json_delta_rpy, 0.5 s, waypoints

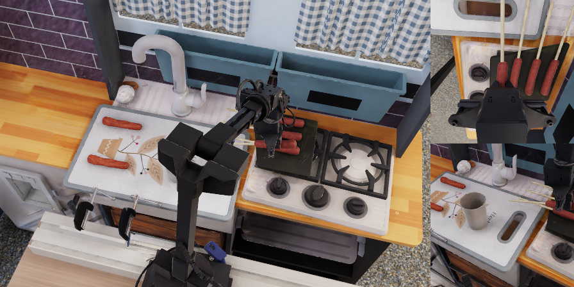R 308 -107 99, 7 -14 -99, 100 6 6, 11. Camera -223 -94 878, 54 11 -84, 22 -98 1

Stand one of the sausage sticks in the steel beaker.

{"arm": {"position": {"x": 7.6, "y": 46.6, "z": 78.1}, "rotation": {"roll": -31.2, "pitch": -8.1, "yaw": 16.5}, "grip": 0.11}}
